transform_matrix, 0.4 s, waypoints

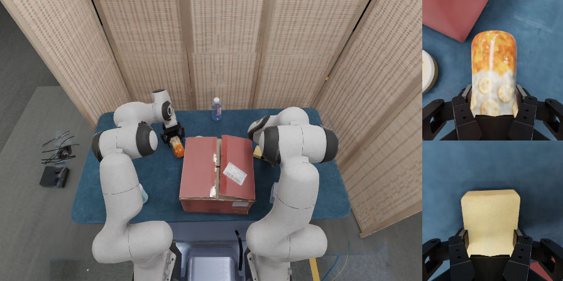R 526 -300 21, 7 16 -98, -92 38 0, 53. L 590 198 31, -37 -16 -92, -41 91 1, 55. Camera -177 -25 1211, 55 2 -83, -1 -100 -2
right matrix: -0.377 -0.924 0.068 0.526 -0.909 0.383 0.162 -0.300 -0.175 0.000 -0.984 0.021; gripper: 0.053
left matrix: -0.837 -0.406 -0.368 0.590 -0.374 0.914 -0.157 0.198 0.400 0.006 -0.916 0.031; gripper: 0.055

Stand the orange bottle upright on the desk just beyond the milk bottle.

right matrix: -0.124 -0.992 0.016 0.485 -0.977 0.124 0.172 -0.327 -0.173 0.006 -0.985 0.132; gripper: 0.013
left matrix: -0.676 -0.656 -0.336 0.580 -0.708 0.705 0.047 0.223 0.206 0.269 -0.941 0.118; gripper: 0.015
